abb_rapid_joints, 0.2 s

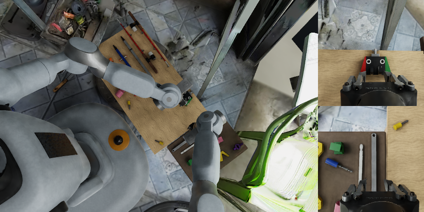R joints 3 60 -77 66 -36 43 -48, 482 -181 203, -8 0 -100, 0 100 0, 40. L joints 17 -78 48 -67 -111 25 -64, 553 -1 207, 34 2 -94, 3 -100 -1, 41. Camera 279 -181 1424, 13 17 -98, 81 -58 0
T_ROB_R: MoveAbsJ [2.7,60.4,-76.7,65.8,-35.8,43.0,-47.5], vmax, fine, tool0;
T_ROB_R: g_MoveTo 39.8;
T_ROB_L: MoveAbsJ [16.6,-77.8,47.7,-67.3,-110.8,24.5,-64.1], vmax, fine, tool0;
T_ROB_L: g_MoveTo 41.3;

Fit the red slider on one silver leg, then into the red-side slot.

T_ROB_R: MoveAbsJ [3.1,60.3,-77.7,65.5,-35.8,42.6,-47.7], vmax, fine, tool0;
T_ROB_R: g_MoveTo 39.7;
T_ROB_L: MoveAbsJ [16.1,-72.1,48.3,-76.6,-110.6,27.0,-63.8], vmax, fine, tool0;
T_ROB_L: g_MoveTo 42.2;
